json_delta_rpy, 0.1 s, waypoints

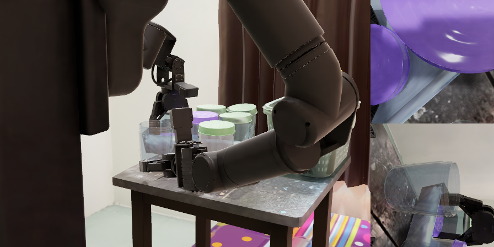R 321 76 37, 62 74 -26, 77 -64 0, 108. L 533 207 19, 0 0 -100, -89 45 0, 89. Camera -621 -570 405, 82 52 -23, 53 -85 0

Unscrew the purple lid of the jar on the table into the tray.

{"right": {"position": {"x": -0.8, "y": 0.6, "z": -0.9}, "rotation": {"roll": -0.1, "pitch": 0.1, "yaw": -0.1}}, "left": {"position": {"x": -1.8, "y": 0.5, "z": -10.5}, "rotation": {"roll": 0.1, "pitch": 0.0, "yaw": -0.1}, "grip": 0.65}}
